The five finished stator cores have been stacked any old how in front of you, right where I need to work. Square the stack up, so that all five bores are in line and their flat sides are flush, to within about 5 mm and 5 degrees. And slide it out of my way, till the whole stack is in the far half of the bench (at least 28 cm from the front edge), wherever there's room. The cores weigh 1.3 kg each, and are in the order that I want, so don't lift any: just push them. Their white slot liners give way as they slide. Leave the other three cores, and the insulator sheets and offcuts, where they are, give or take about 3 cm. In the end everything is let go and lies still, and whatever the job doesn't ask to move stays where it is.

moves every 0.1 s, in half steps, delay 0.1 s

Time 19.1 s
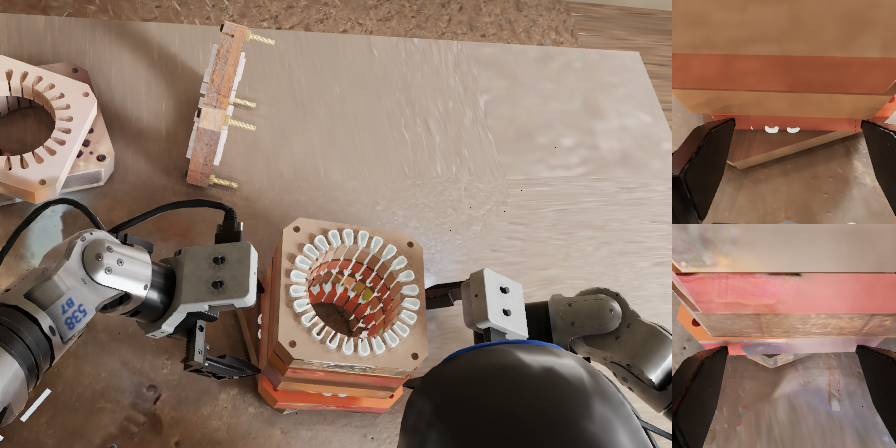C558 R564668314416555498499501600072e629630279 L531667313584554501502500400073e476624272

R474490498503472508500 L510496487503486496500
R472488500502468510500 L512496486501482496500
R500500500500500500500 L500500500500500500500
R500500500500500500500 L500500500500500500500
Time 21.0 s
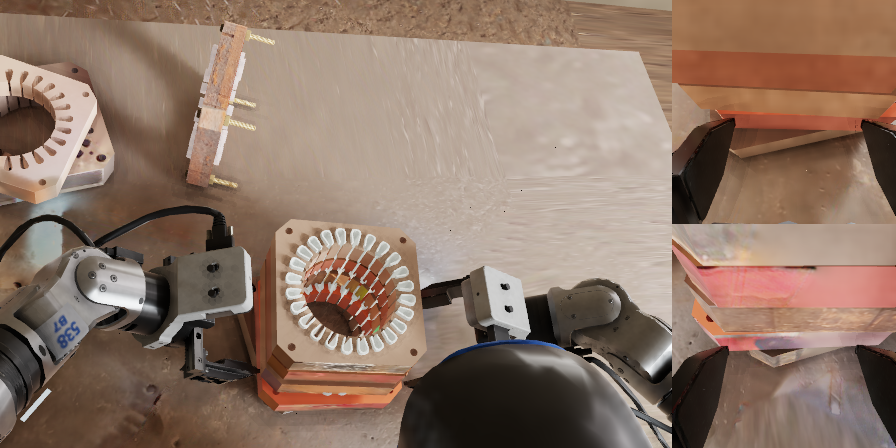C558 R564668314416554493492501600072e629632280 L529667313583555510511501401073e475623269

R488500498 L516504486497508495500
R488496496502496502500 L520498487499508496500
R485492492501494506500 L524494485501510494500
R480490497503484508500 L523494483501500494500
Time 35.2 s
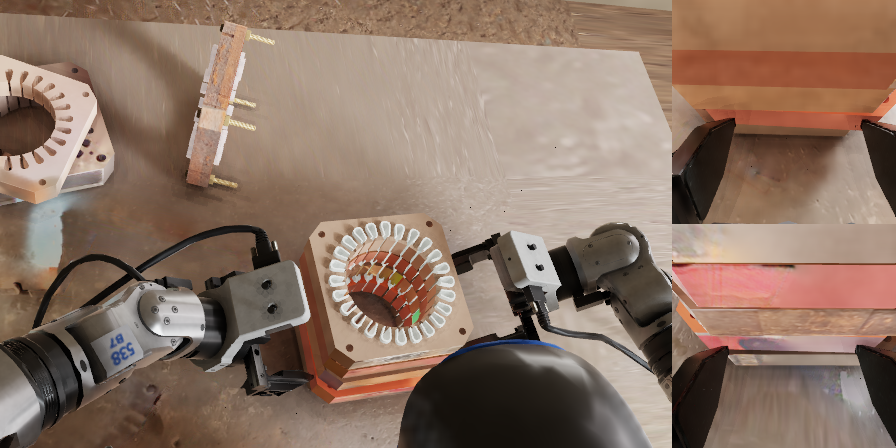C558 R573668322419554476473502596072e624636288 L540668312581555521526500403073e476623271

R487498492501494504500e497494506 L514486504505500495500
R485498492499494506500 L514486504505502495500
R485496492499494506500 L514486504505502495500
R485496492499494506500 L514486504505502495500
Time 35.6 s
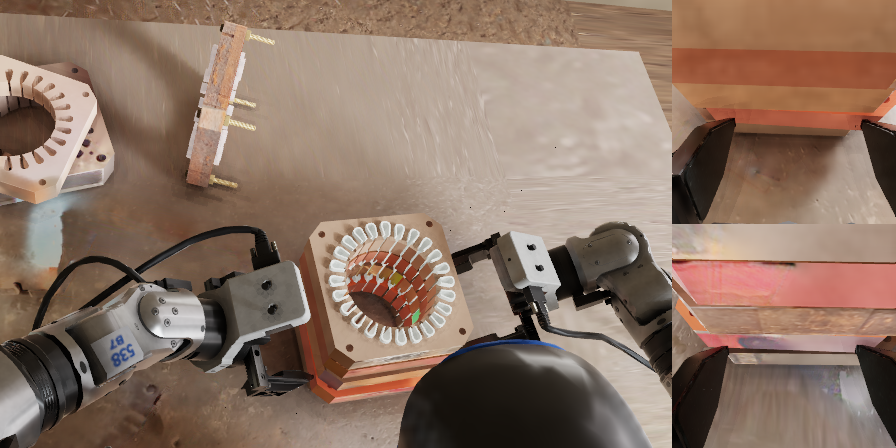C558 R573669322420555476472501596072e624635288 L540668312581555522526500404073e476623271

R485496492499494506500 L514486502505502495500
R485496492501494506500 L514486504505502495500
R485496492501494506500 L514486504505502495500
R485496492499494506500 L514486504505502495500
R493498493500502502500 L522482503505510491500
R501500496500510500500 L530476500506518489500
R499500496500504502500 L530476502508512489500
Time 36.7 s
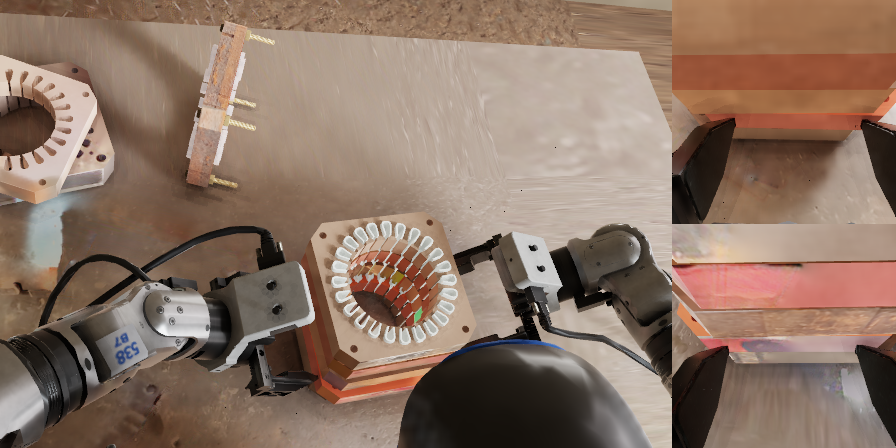C558 R573669322420555476473502596072e624635288 L541668312581554521526500403073e476623272

R486496496501492504500 L512486504503498494500
R496500497502504502500 L501492506502504498500
R506502499500514498500 L490496511500510502500
R515506496499518504472 L481500503503502496471
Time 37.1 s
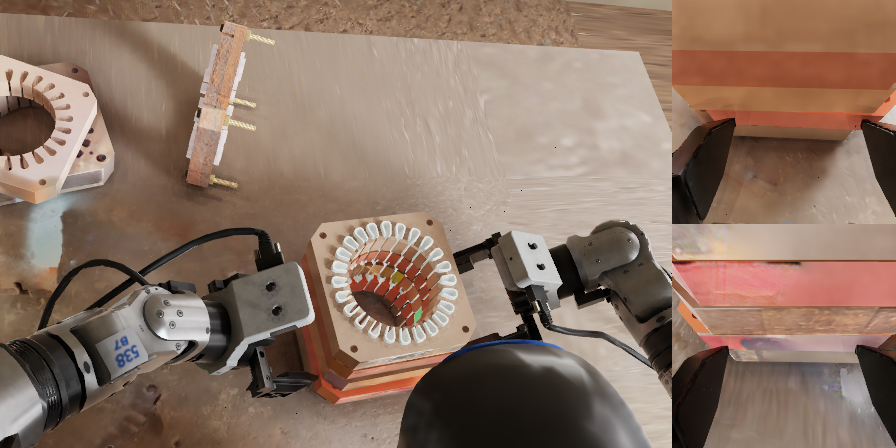C558 R574669322420555476473502596072e624635288 L541668312581554522526499404073e476623271

R520504499499516508472 L475506494503488492471
R521504471500514514460 L485508461504482488460
R524502449502516514467 L503506436506484489468
R513496453502508510480 L510502447505492491480
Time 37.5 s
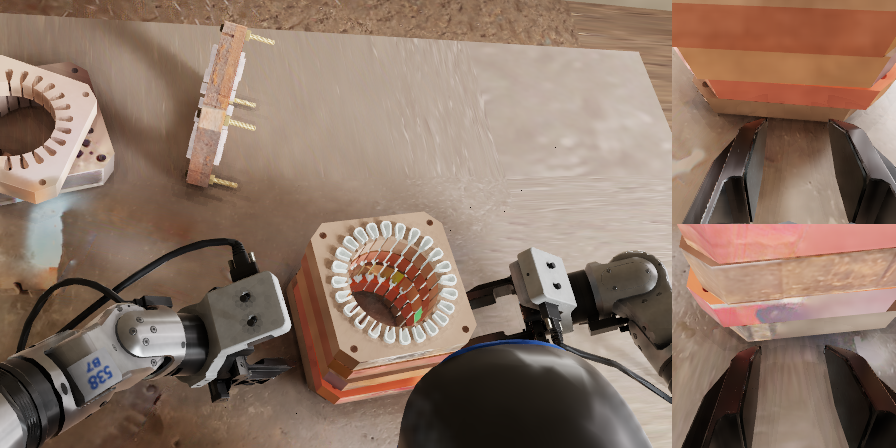C558 R579672318416553485485504599028e628633282 L537669309582551527533499405027e474623267

R491488452506506515480 L526502445505494493480
R488494442504508513484 L535504442505492493485
R492498428502508512495 L538506433503490492500
R466494444506510515500 L549504453503488490500
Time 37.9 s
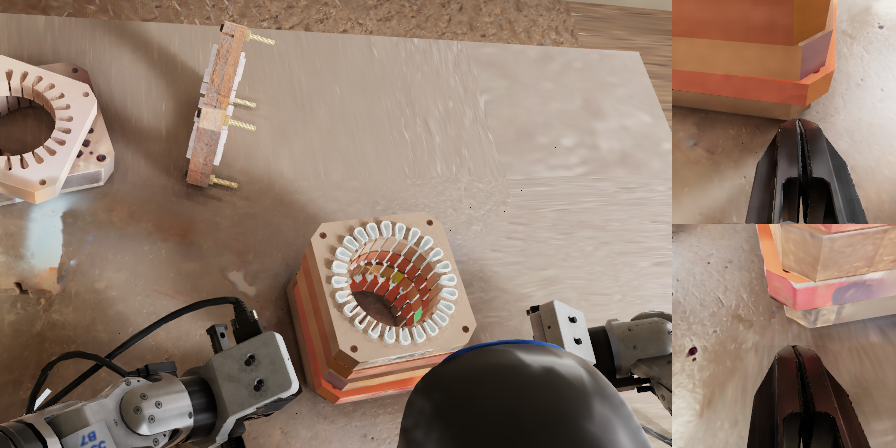C558 R581673308413549490491504600000e631627274 L541670299582547534538500408000e473625262

R448496454506514517500 L561504471506486489500
R442504469502514516500 L560508493506484487500
R444510480500514516500 L545510509506480489500
R458510498499510510500 L525508522503486494500
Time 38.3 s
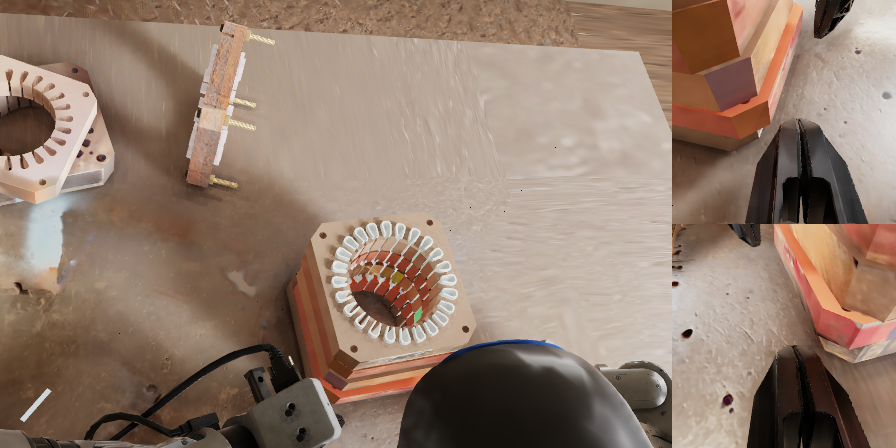C558 R574672302409541500501500600000e632624271 L551671295582539541545499411000e474631269

R471510502 L512502528502492498500
R485506508 L498500528502494500500
R490504511498502500500 L495500523502494500500
R493500523502506502500 L485498532504490503500
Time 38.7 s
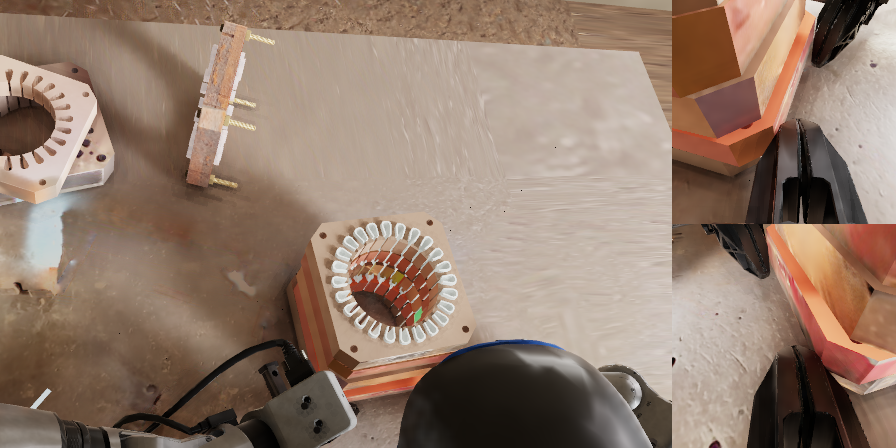C558 R569673302408539501502501600000e632628272 L554672298581538544548499412000e476634274

R493496535504512503500 L481496544506486503500
R490494543504514503500 L473496557508488503500
R487494545504516503500 L470494564510492503500
R484496550504522503500 L465492576510498503500
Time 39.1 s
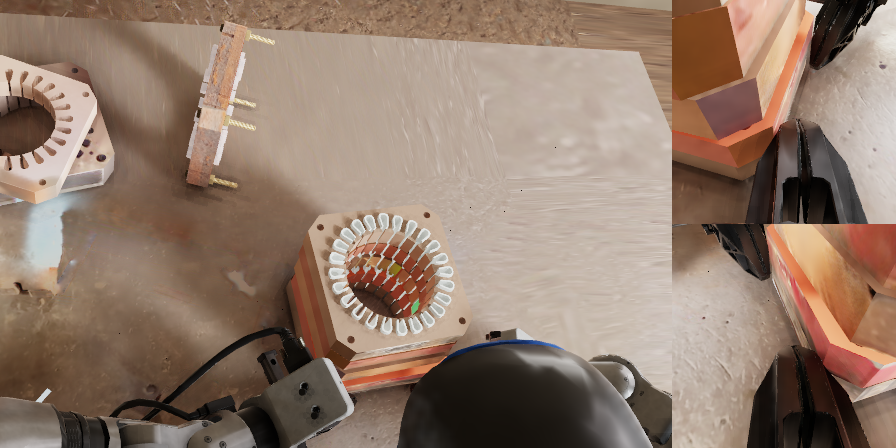C558 R568674305408540502503501600000e631630273 L553672301582538543547499412000e477633274

R482496554502526502500 L461492585508500501500
R481496560502530502500 L460490595508504501500
R480498566502532502500 L458488603510508501500
R483498572502532500500 L462486610510508501500
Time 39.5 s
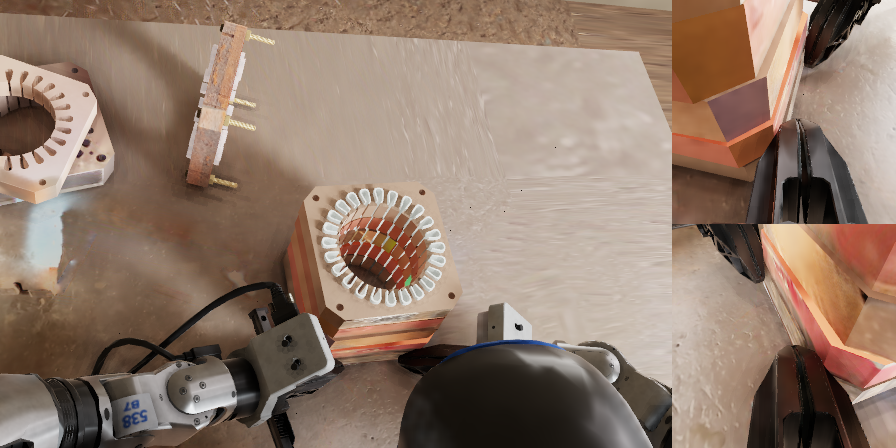C558 R565673313409539512514501599000e631633275 L550672309587538533536498407000e477631276

R486498579502530500500 L465486614508506501500
R497496587504522499500 L473484615508494499500
R506496594504516499500 L479482614508482499500
R510498570504512499500 L481480588510478499500
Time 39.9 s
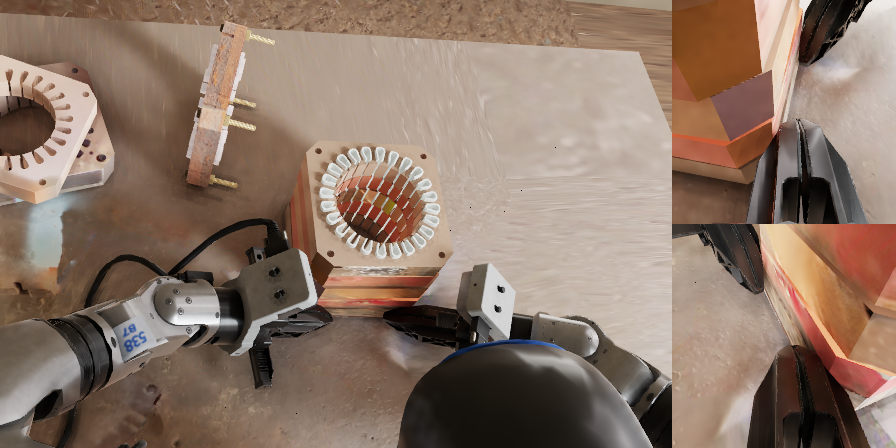C558 R562673324410539522524500597000e628637279 L548673321590538522525497403000e481632282

R513498573502512498500 L483480584508468501500
R513496577504512499500 L488480583508460501500
R512496569504512499500 L491482573508464501500
R513494573506516499500 L487478577510462499500
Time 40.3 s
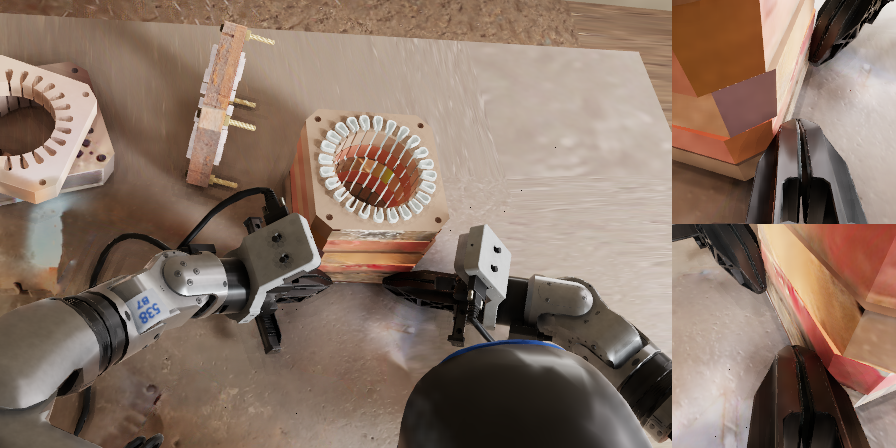C558 R562673333410538522524502597000e625641284 L548673331586539533536498407000e483633285

R512494569506512499500 L486480569508466499500
R510494566506512499500 L486480567508466499500
R511492564508514499500 L482480564508468501500
R510492556507512497500 L481480558506472501500
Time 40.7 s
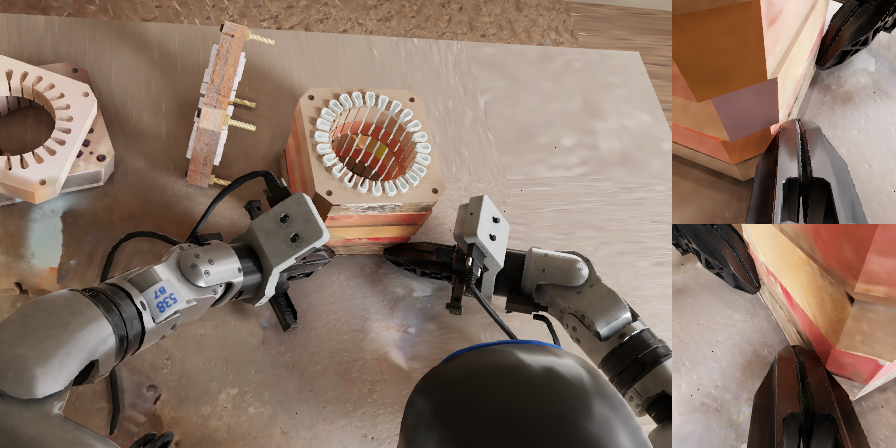C558 R563673341410538523526502597000e621643289 L549673338581538544548498412000e485634287

R507492552506512499500 L480480556506472501500
R507490548508514499500 L478480553508474501500
R506490539508512499500 L479480545508478501500
R505488537508510499500 L477480545510478501500
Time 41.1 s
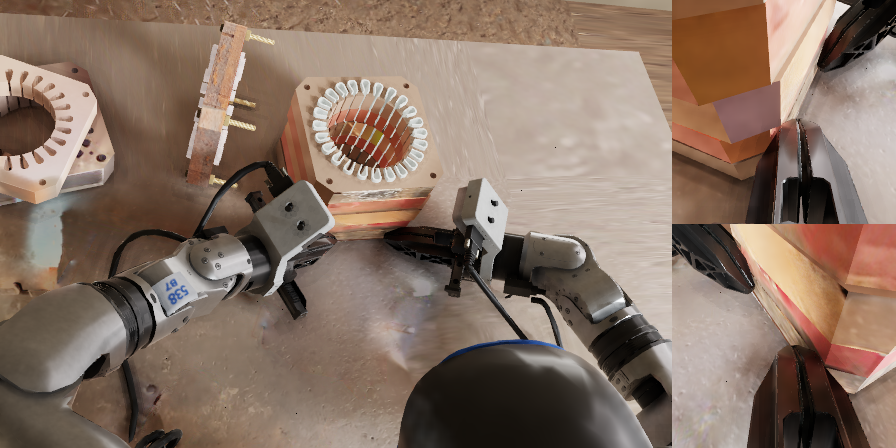C558 R563674345411539524527503596000e619644292 L549673342578539549554498416000e487634288

R504488539508510499500 L477478547510478501500
R502488541508512499500 L477478549510476501500
R502488541508512499500 L475478549508476501500
R501486535508510499500 L475478543508480501500
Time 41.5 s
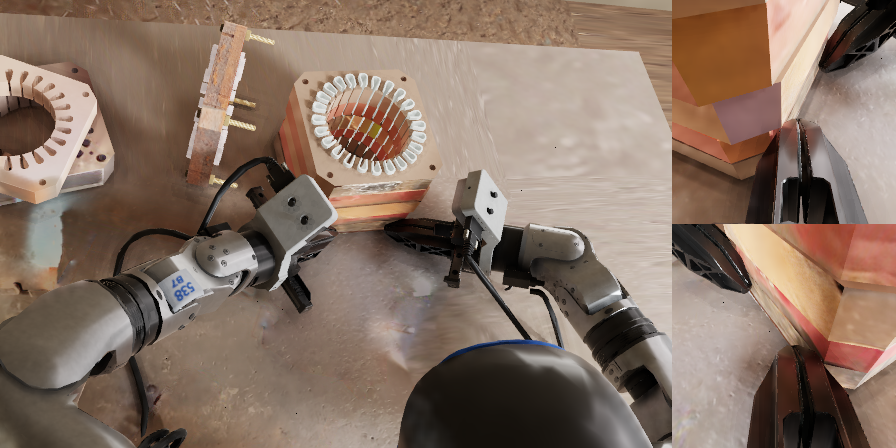C558 R563674348411539525528503596000e617644293 L549673344576539553558498419000e488634289

R502486527508508499500 L474478537508482501500
R501486522508508499500 L475478533510484501500
R501486522508508499500 L475478533510486501500
R501486522508508499500 L475478533510486501500
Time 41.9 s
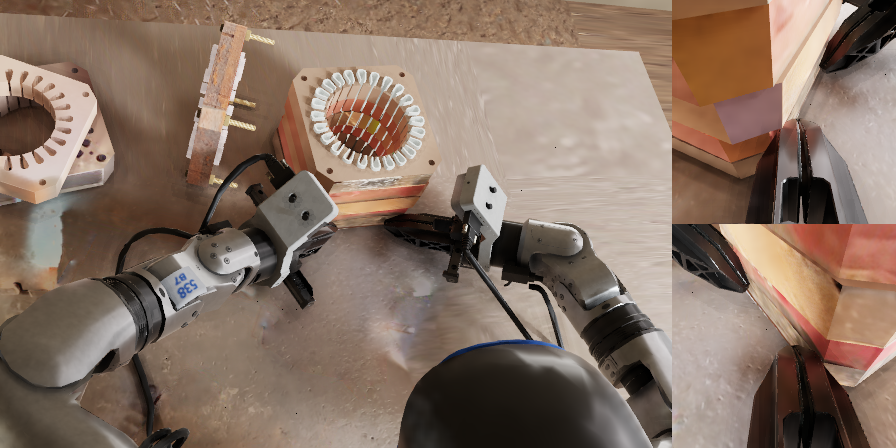C558 R563674349412539525528503596000e616644294 L549673345575539554559498420000e488634290

R501486522508508499500 L475478533510486501500
R501486522508508499500 L475480533510486501500
R501486522508508501500 L475478533510486501500
R501486510506496501500 L481480519508490501500
R500488498506484501500 L487480506506494501500
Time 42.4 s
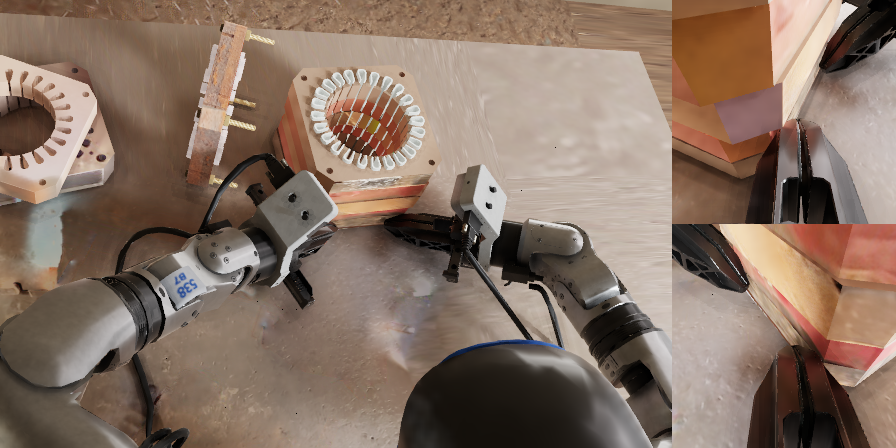C558 R563674349411539525528503596000e616644294 L549673345575539554559498420000e488634289

R500490488504474499500 L493482493506498501500
R497494477502468498500 L505484482504504501500
R493476477500476500500 L508464485504506501500
R494456483498488500500 L509442491502506500500
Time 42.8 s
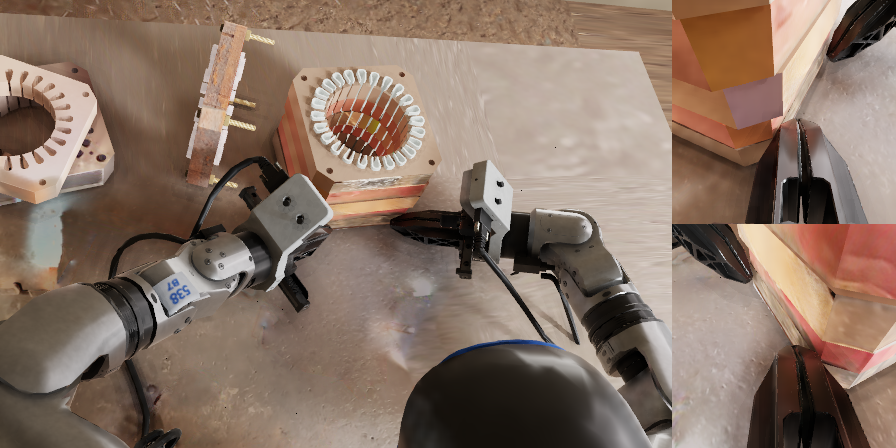C558 R564672348409539515517501599000e615643296 L548672343574538555560499420000e486633288

R492458499 L496450512504498501500
R486470510502498502500 L491468523504494499500
R485488518 L485480532506492499500
R491492519504500503500 L482480538506492499500
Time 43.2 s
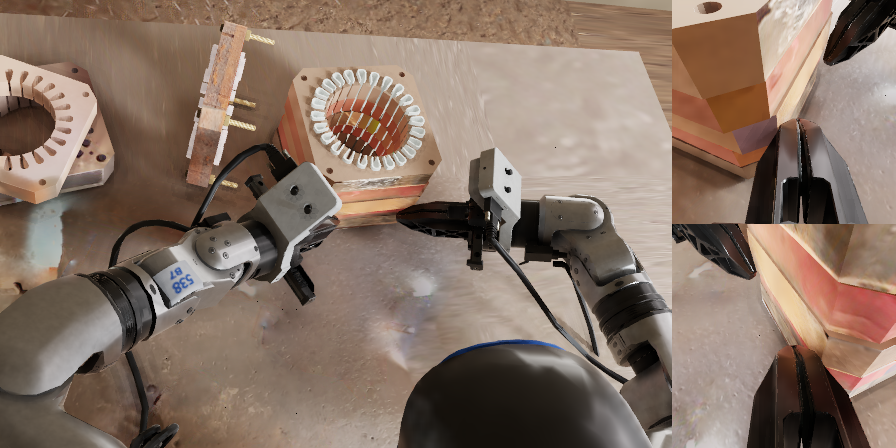C558 R564668348409540512514502599000e615641297 L548666343575539554559500419000e486630288

R491494517 L482480538506490499500
R493494517 L481480536508488499500
R494494511 L481478532508488501500
R492494511 L481478530508488501500
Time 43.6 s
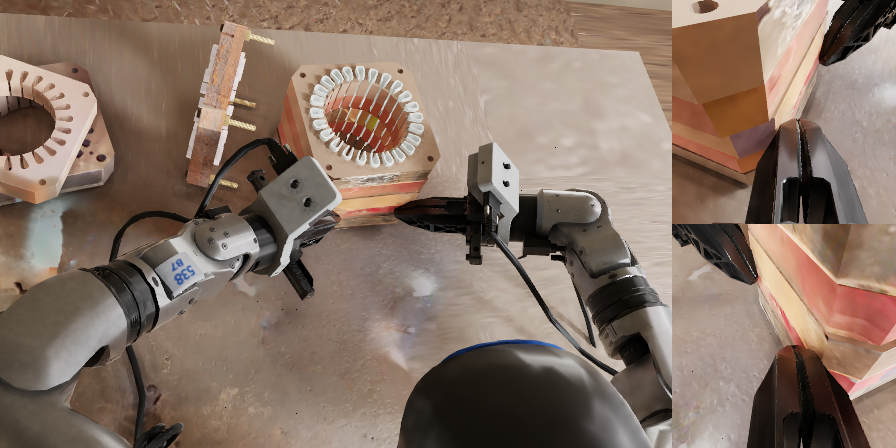C558 R564668349408539511513503599000e613641298 L548667344576539552557498418000e486630288

R494494497502502498500 L492484511506492501500
R496496487500500498500 L503486492504498499500
R509492469502510500540 L502482470504486499540
R516488450500518502540 L501480450502478498540
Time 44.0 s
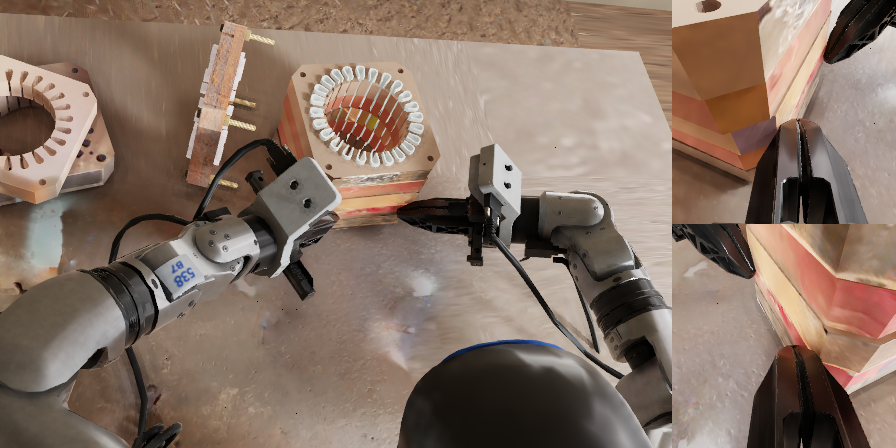C558 R565668348410540514516502599005e616640296 L548666344574539555560499420005e485630287

R530472446501522504540 L489472438502472498540
R527458453503520507540 L481472439500476498540
R525458469505516507539 L480474446500480500538
R519460479507510507525 L482476459500486500524
